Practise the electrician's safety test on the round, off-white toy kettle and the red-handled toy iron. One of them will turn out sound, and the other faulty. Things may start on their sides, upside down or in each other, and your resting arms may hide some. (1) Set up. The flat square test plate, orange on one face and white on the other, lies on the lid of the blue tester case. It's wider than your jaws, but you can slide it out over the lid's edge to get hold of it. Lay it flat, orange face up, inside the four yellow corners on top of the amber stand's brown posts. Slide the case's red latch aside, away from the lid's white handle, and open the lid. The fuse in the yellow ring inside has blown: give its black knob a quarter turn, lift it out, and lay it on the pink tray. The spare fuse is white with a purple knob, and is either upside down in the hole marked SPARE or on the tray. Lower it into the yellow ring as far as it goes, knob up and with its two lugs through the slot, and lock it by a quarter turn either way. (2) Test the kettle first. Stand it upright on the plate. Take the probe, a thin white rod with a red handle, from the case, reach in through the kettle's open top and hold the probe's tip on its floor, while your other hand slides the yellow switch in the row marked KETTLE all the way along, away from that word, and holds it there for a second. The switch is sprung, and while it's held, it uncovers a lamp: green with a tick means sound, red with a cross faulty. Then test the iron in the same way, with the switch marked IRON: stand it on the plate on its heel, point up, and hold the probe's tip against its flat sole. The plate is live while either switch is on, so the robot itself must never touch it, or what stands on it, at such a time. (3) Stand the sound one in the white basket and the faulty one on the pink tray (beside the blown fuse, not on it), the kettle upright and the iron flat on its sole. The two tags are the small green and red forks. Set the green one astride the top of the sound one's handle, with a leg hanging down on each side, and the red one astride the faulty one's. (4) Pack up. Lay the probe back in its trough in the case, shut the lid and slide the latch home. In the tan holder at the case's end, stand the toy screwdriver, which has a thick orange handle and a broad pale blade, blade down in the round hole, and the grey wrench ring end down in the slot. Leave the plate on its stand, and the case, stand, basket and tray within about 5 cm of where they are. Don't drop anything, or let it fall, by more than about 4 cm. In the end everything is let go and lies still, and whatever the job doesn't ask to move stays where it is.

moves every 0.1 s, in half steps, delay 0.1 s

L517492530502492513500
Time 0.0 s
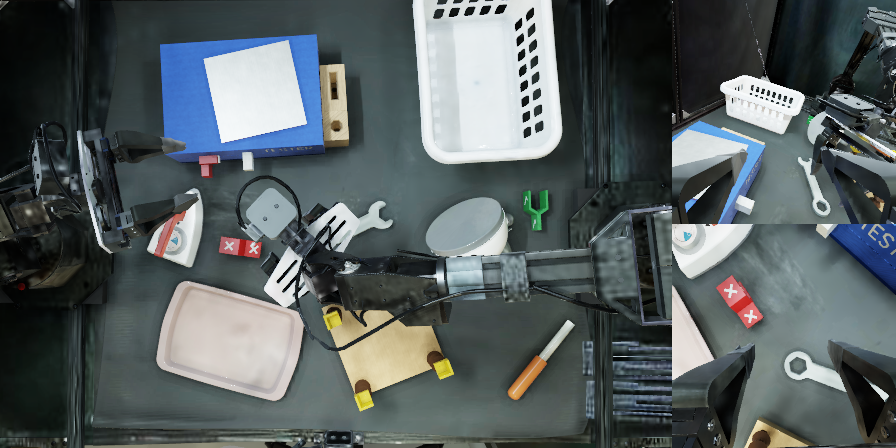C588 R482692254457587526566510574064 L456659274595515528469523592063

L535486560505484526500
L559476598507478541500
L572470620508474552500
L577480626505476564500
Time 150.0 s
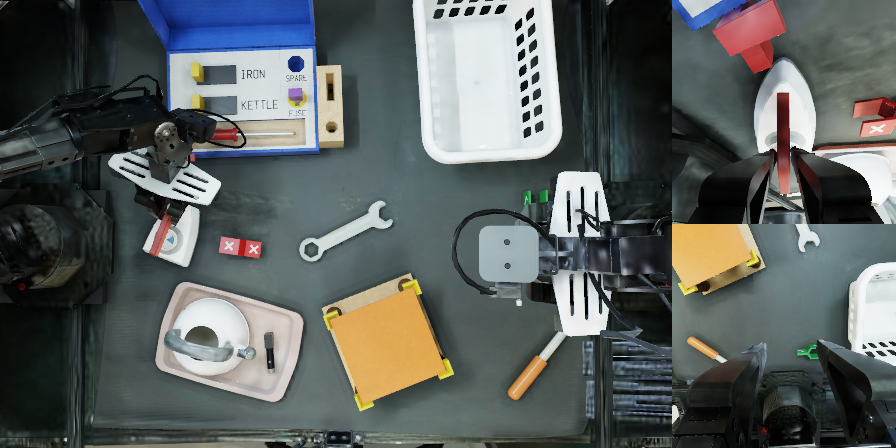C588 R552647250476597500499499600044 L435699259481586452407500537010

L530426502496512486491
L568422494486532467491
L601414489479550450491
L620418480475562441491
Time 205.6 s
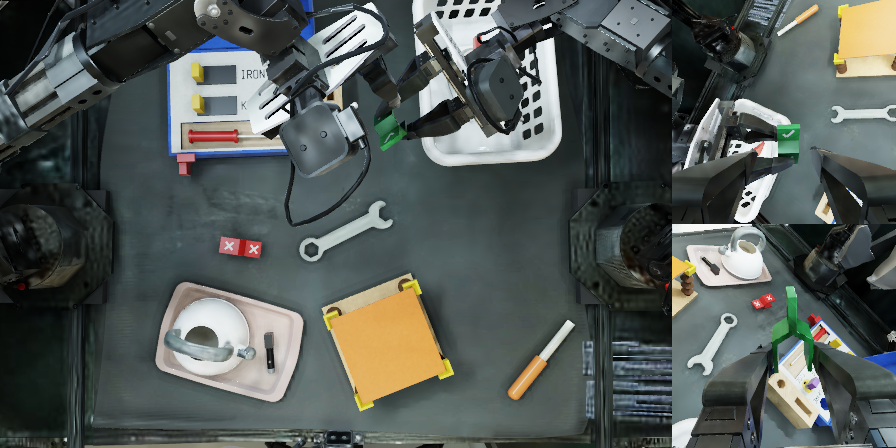C588 R515652286422541453438456564031 L511636284557578477578456545045

R500492500
R502496501
hold
hold
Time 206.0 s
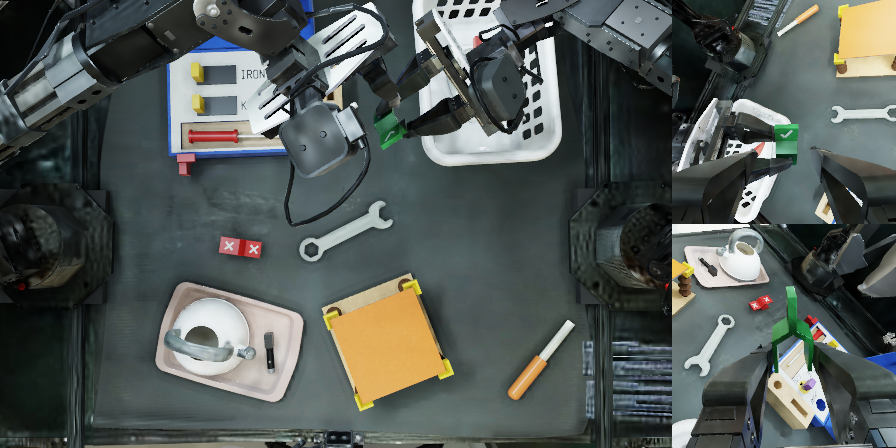C588 R515651287422541453438455564031 L511636284558578477578456545045

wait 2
L502514501498498501500
L504524499498496501500
L517542492
L527550487
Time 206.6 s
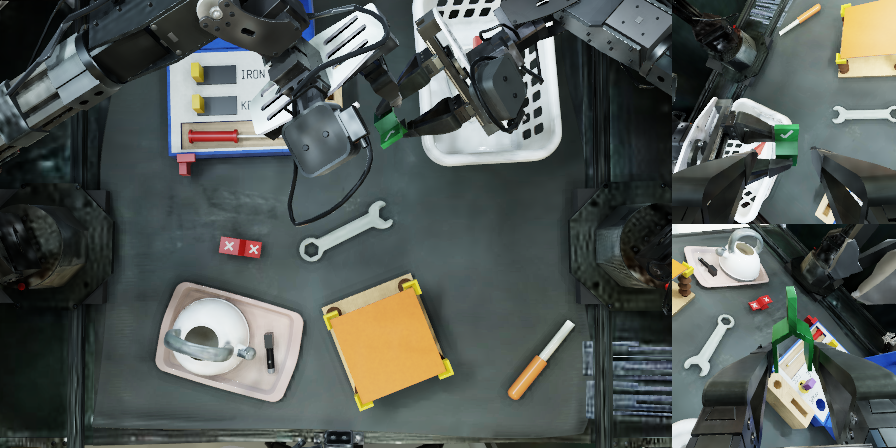C588 R515651287422541453438455564031 L512638285559578477577456547045

L530552482
L530560483498500506500
L517546490498500506500
L507536496498500506500
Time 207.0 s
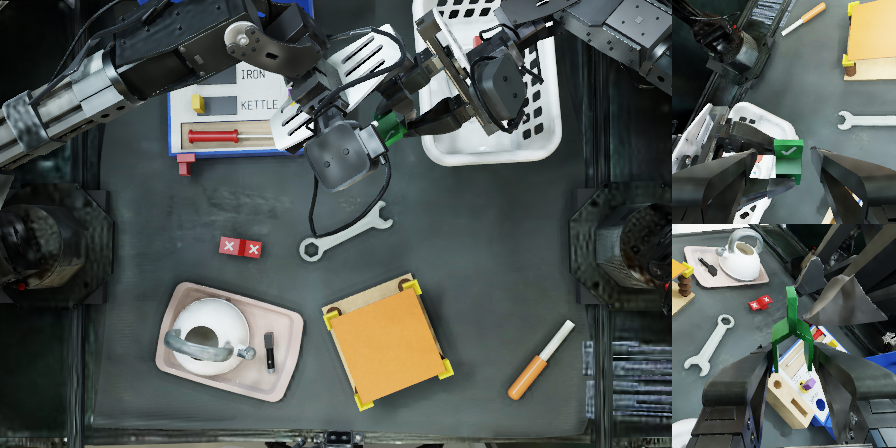C588 R515651287422541453438455564031 L516643282559577477576455546045

L502528499498500506500
L501526498498500508500
L501526498498500508500
L502524501498500506500
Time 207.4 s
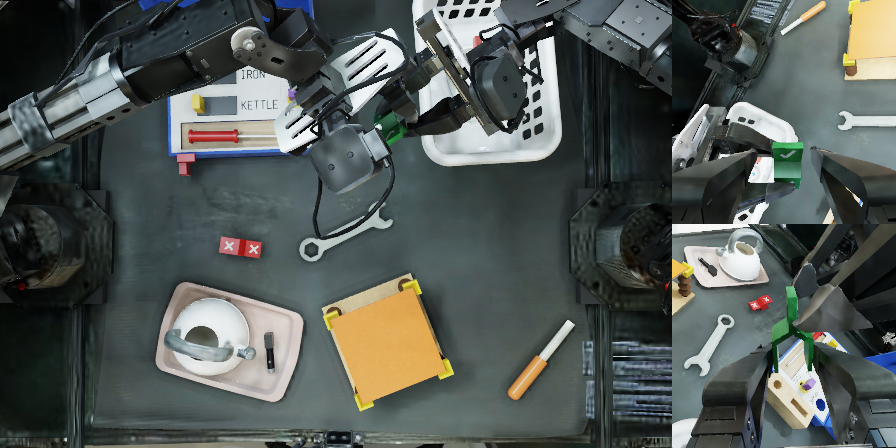C588 R515651287422541453438455564031 L516644282559578477576455547045

L501516498
L501510496
L501506498
L500504500
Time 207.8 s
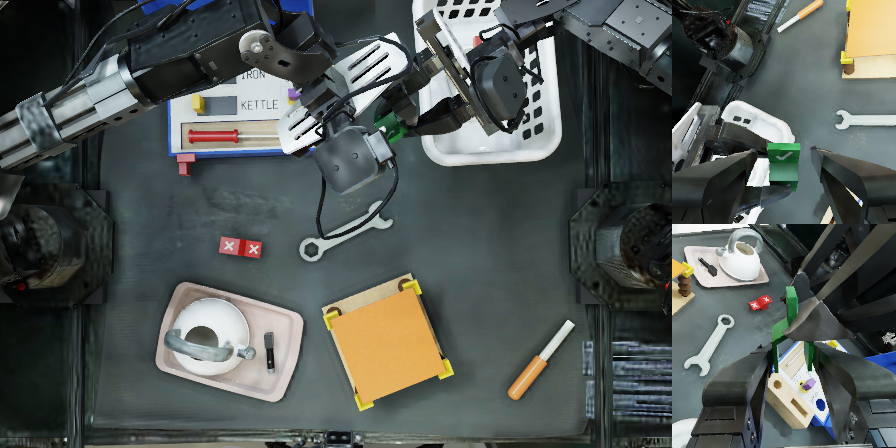C588 R515651287422541453438455564031 L517646282557579477577457546045

hold
L500502500500500500460
L500502500500500500460
L500502500498500499469
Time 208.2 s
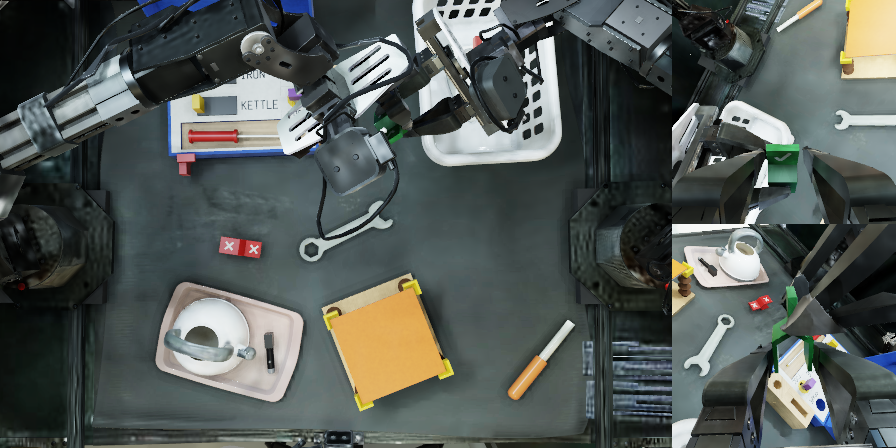C588 R515651287422541453438455564031 L517646282558579477577457547025

L500498500500500500475
L498502499499500502475
L500498500500500500475
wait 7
R501500498500500500521
R500500500500500500521
R500500500501500498517
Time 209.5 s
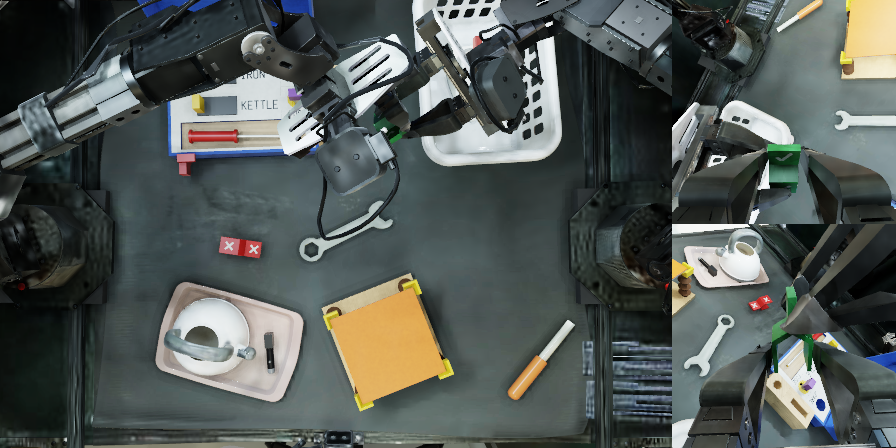C588 R515651287422541453438455564041 L516646281557579477578458547025

L501496502
L501496502
L501494502
L499496502
